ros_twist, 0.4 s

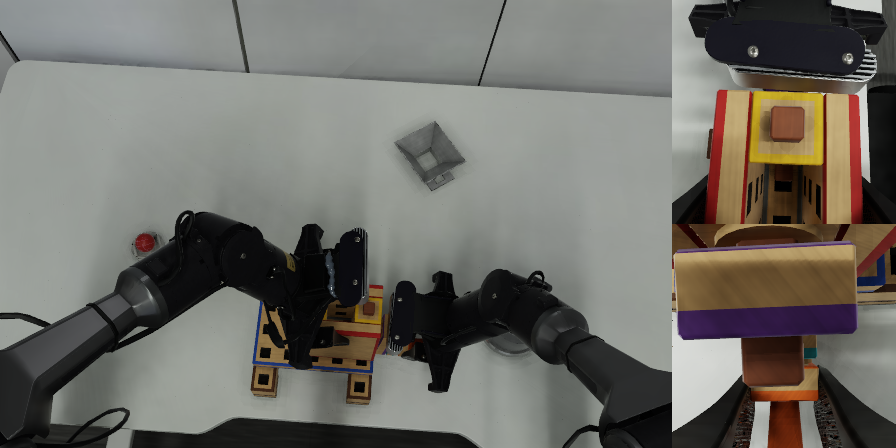R 252 -97 52, -2 41 -91, 100 -1 -3, 31. L 250 2 175, 1 -51 -86, -100 -2 0, 63. Camera 28 -14 943, 40 4 -92, 9 -100 0

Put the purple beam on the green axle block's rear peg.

right_twist: {linear: {x: -0.001, y: -0.046, z: -0.027}, angular: {x: -0.10, y: 0.01, z: 0.01}}
right_gripper: {position: 0.047}
left_twist: {linear: {x: 0.007, y: 0.038, z: -0.007}, angular: {x: 0.13, y: -0.04, z: -0.05}}
left_gripper: {position: 0.023}
